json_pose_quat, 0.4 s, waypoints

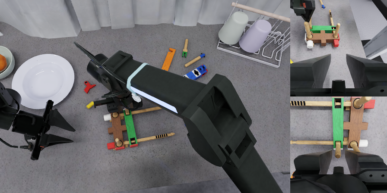R 396 -6 94, -1 0 -100, 8 100 0, 27. L 346 168 136, -34 -70 -63, -94 27 21, 32. Camera 157 6 756, 36 -11 -92, -29 -96 1
{"right": {"position": [0.396, -0.006, 0.094], "rotation": [0.003, -0.041, -0.999, 0.002], "gripper": 0.027}, "left": {"position": [0.346, 0.168, 0.136], "rotation": [0.394, 0.577, -0.693, 0.177], "gripper": 0.032}}

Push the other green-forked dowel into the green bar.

{"right": {"position": [0.398, -0.007, 0.110], "rotation": [0.004, -0.041, -0.999, 0.001], "gripper": 0.030}, "left": {"position": [0.346, 0.168, 0.137], "rotation": [0.397, 0.579, -0.690, 0.173], "gripper": 0.033}}
